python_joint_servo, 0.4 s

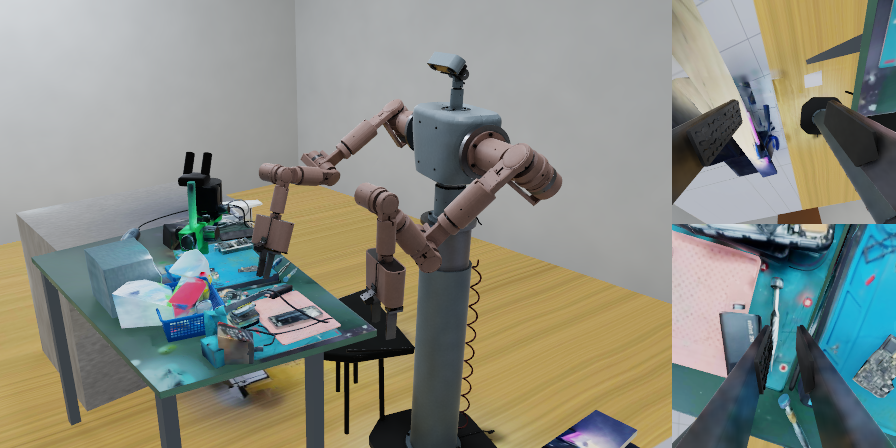R joints -36 91 58 -56 27 83 0, 610 -106 64, 30 20 -93, 47 -88 -4, 22. L joints -128 -107 84 -104 25 139 14, 422 417 119, 0 -1 -100, 0 -100 1, 82. Camera 982 1617 873, -32 -88 -34, -94 34 0
right.servo_j([-0.630, 1.597, 1.010, -0.977, 0.478, 1.447, 0.006])
right.gripper.move(0.022)
left.servo_j([-2.236, -1.866, 1.469, -1.808, 0.445, 2.419, 0.239])
left.gripper.move(0.082)

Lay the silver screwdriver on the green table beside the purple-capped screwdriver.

right.servo_j([-0.617, 1.664, 1.036, -0.859, 0.408, 1.324, 0.071])
